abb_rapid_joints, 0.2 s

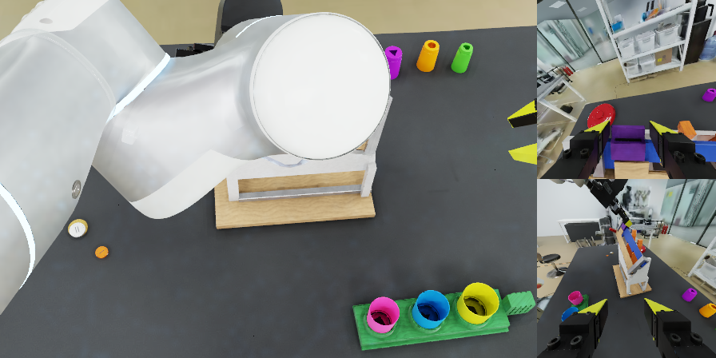R joints -32 -22 42 111 -15 50 -62, 595 -274 226, 19 77 -61, 97 -24 0, 46. L joints -59 -65 56 85 40 59 -42, 696 91 275, 70 22 -68, 2 -96 -29, 54. Camera 182 68 842, 52 -3 -85, -7 -100 0
T_ROB_R: MoveAbsJ [-31.7,-21.8,41.9,111.4,-14.6,49.8,-62.0], vmax, fine, tool0;
T_ROB_R: g_MoveTo 45.8;
T_ROB_L: MoveAbsJ [-59.3,-64.6,55.7,85.0,39.8,58.6,-42.0], vmax, fine, tool0;
T_ROB_L: g_MoveTo 53.6;

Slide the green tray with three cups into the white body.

T_ROB_R: MoveAbsJ [-32.3,-21.5,42.0,111.8,-14.3,49.3,-63.3], vmax, fine, tool0;
T_ROB_R: g_MoveTo 45.5;
T_ROB_L: MoveAbsJ [-60.3,-63.9,55.8,85.4,39.8,57.7,-41.8], vmax, fine, tool0;
T_ROB_L: g_MoveTo 58.5;
